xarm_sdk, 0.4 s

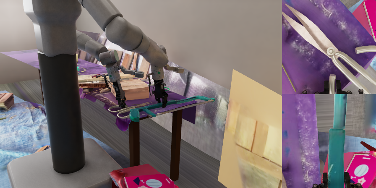R 376 -306 64, 17 -2 -99, -6 -100 1, 29. L 253 -148 36, 19 -19 -96, -72 -69 -1, 12. Camera -376 -1157 500, 56 76 -32, 81 -59 0
right.set_servo_cartesian([375.6, -306.5, 64.4, 179.6, -9.9, -3.2])
right.set_gripper_position(349)
left.set_servo_cartesian([252.6, -148.0, 35.7, -179.4, -15.5, -46.3])
left.set_gripper_position(149)

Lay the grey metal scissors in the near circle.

right.set_gripper_position(0)
left.set_servo_cartesian([261.0, -105.2, 122.4, -180.3, -16.1, -44.4])
left.set_gripper_position(0)
